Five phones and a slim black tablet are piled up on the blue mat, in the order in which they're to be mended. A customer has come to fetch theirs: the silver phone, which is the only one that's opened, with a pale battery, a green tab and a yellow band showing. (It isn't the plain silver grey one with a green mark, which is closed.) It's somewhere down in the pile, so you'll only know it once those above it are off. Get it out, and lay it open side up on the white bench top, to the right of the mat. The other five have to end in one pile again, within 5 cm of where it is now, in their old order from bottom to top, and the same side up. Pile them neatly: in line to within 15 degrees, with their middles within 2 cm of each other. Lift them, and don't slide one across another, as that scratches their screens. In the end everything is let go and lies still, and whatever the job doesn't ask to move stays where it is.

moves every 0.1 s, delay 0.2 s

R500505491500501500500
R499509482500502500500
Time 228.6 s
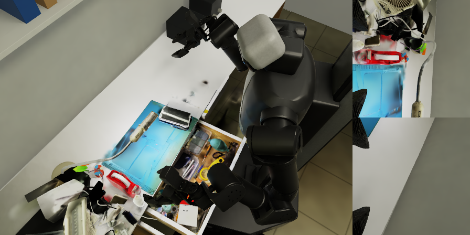C559 R487761507420560501503501600093e594753461 L469759334429559538548502588092e585749314

R500518462500505500500
R501523451500508500500e527503464
R504526438499510500500e540500472
R508526439500511499500
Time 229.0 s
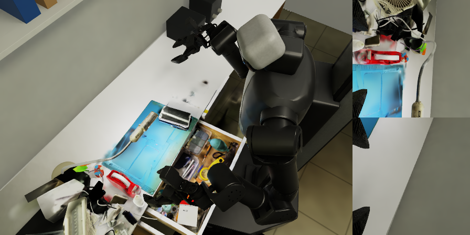C559 R487766499420560508510500600093e597754453 L469759334429559538548502588092e585749314

R511526434499511497500
R514528430498512494500e530495487
R518527426496510490500e514497494
R521526423495507486500e500500499
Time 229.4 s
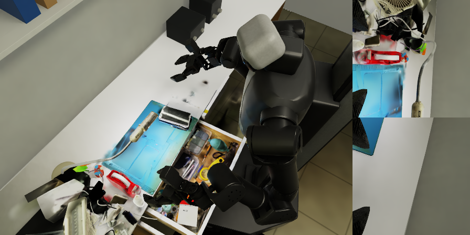C559 R488774479423561520525499597093e610753446 L469759334429559538548502588092e585749314

R525524423495504483500
R527522422495501481500
R527517425495499483500e485503501
R528515428495498484500e489502500
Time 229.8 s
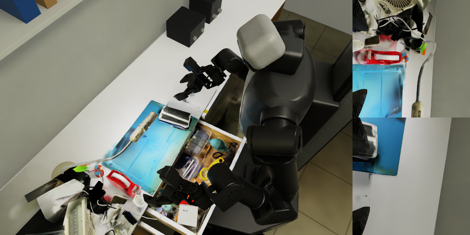C559 R495783456435572523534500594093e611753444 L469759334429559538548502588092e585749314

R524512446496498489500
R515508464498498495500
R507503485
R503502493e500500504
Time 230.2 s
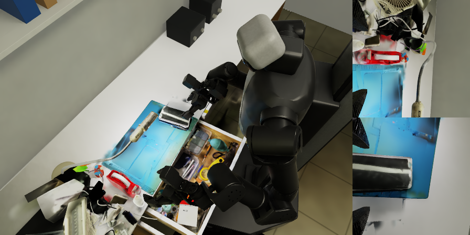C559 R504788433448584518533500594093e607753443 L469759334429559538548502588092e585749314

Re499501507
hold
hold
hold
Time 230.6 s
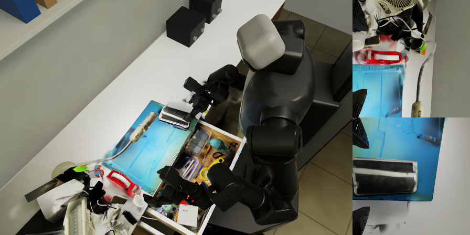C559 R505789431449584518533500594093e608753444 L469759334429559538548502588092e585749314

hold
R491508502
R483516505
R474529510
R469537512e477501532
R479532510e483500532
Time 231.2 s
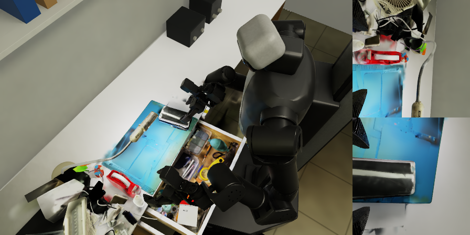C559 R501793432449584517533500595093e605753446 L469759334429559538548502588092e585749314

R490523506
R497514500
R498509501
R499504501500501500477e495498516
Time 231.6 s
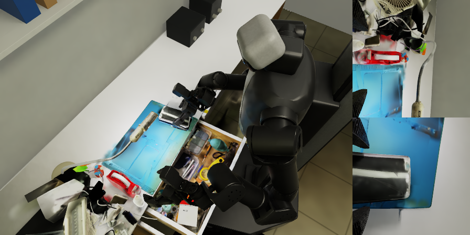C559 R493804435449584518533500594093e600754455 L469759334429559538548502588092e585749314

R499501501500501500477e494498519
R500501501501499500480
R500501500500499500486
R500497500500500500485
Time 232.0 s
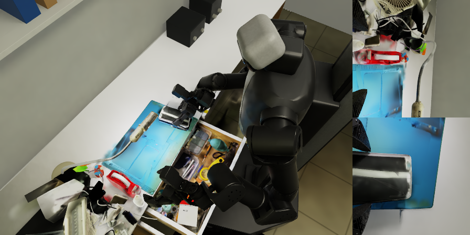C559 R493806435449584518534500594085e599753460 L469759334429559538548502588092e585749314

R500492500500500500485
R500488500
R498485500
R498490501e495499506
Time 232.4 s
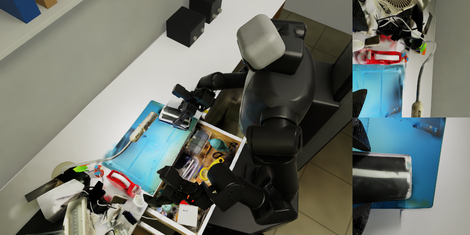C559 R494805435450585518533499594085e599753460 L469759334429559538548502588092e585749314

R497495500e496499507
R499498501
hold
hold
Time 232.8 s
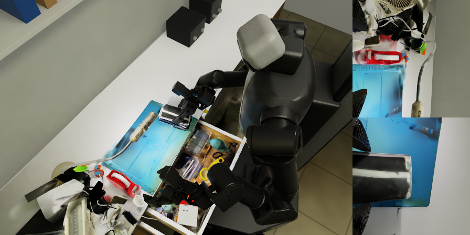C559 R493802435449584518533500594085e598753462 L469759334429559538548502588092e585749314

hold
R502499510
R505499520
R510501540
R514501552
R516501563
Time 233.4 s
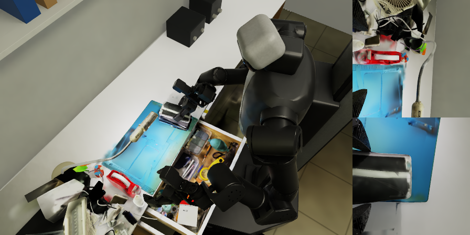C559 R494801440449584517533500595085e600751466 L469759334429559538548502588092e585749314

R517500564
R517510562
R517520559e525482524
R514534540e518491509
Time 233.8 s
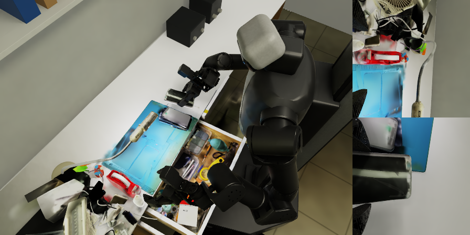C559 R500802463448584517532501595085e609746480 L469759334429559538548502588092e585749314

R510541523
R506534506
R505523502
R502513500
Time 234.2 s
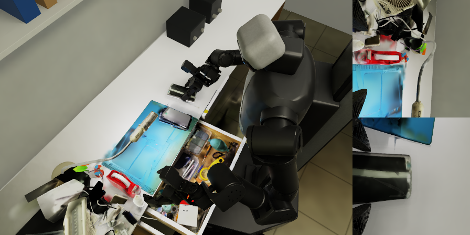C559 R503814477448584518533500594085e615742485 L469759334429559538548502588092e585749314

R501508499
R500504499
hold
hold
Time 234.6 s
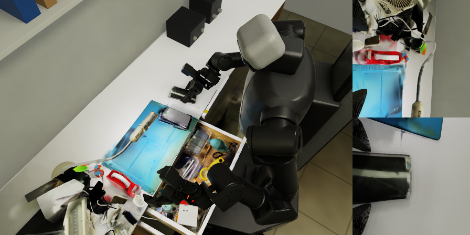C559 R504819477449584518533500594085e615742484 L469759334429559538548502588092e585749314

hold
hold
R500501500500499500514
R500501500500499500508
R501493501500500500507
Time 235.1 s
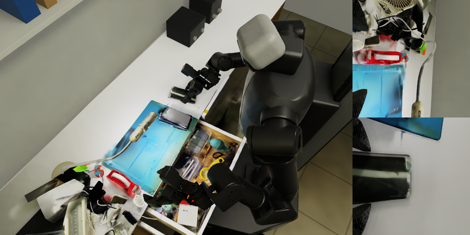C559 R504819477449584518533500594085e615742484 L469759334429559538548502588092e585749314

R501486500
R501467494
R501453488
R499453468
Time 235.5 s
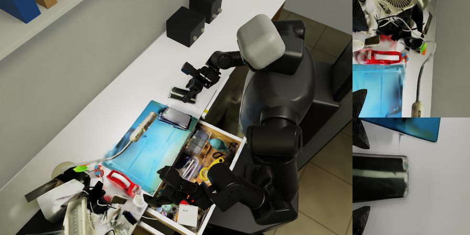C559 R504815476449584518533500594092e615742484 L469759334429559538548502588092e585749314

R498460452e490519466
R500474435e488523454
R499481431
R501487431
